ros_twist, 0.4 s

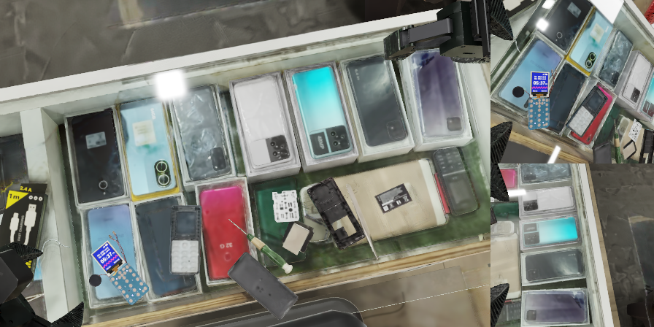R 452 -305 187, 14 24 -96, -12 -96 -26, 95. L 266 250 71, 28 -49 -83, -86 -50 0, 95. Camera 156 3 1054, 22 -5 -97, -20 -98 0

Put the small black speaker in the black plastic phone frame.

right_twist: {linear: {x: 0.001, y: 0.001, z: 0.000}, angular: {x: -0.04, y: 0.11, z: -0.07}}
right_gripper: {position: 0.095}
left_twist: {linear: {x: -0.023, y: -0.002, z: -0.010}, angular: {x: -0.02, y: -0.03, z: 0.00}}
left_gripper: {position: 0.095}
